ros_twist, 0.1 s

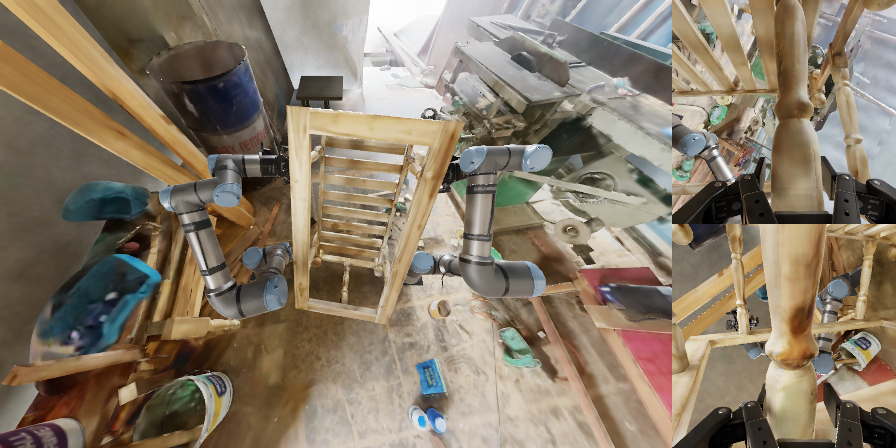R 166 -328 848, -23 95 -21, -51 -30 -81, 58. L 220 116 863, 28 -93 -24, 48 -8 87, 57. Camera -329 -19 1390, 49 2 -87, 3 -100 -1

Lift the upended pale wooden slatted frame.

right_twist: {linear: {x: -0.005, y: -0.003, z: -0.006}, angular: {x: 0.00, y: 0.00, z: 0.00}}
right_gripper: {position: 0.059}
left_twist: {linear: {x: 0.005, y: 0.000, z: 0.004}, angular: {x: 0.00, y: 0.00, z: 0.00}}
left_gripper: {position: 0.058}
